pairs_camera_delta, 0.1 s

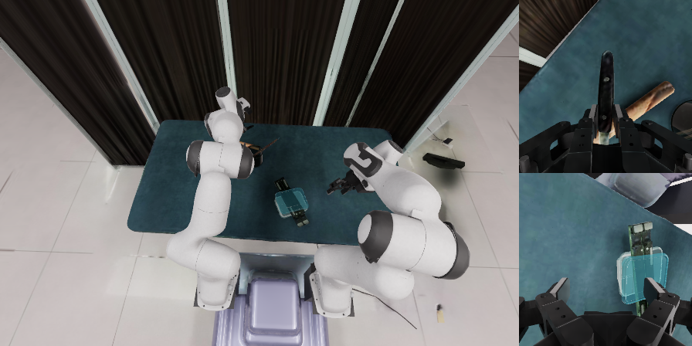R 341 85 1157, -44 55 71, -86 -3 -51, 81. L -97 -245 1448, 19 35 92, 61 69 -39, 18. Camera 1229, -1 -50 -86

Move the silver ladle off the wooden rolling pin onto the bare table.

R: position x=+0 y=+0 z=+0 grip=-1 | L: position x=-29 y=+35 z=-49 rotation rx=-1.8 ry=+0.0 rz=+1.3 grip=-18
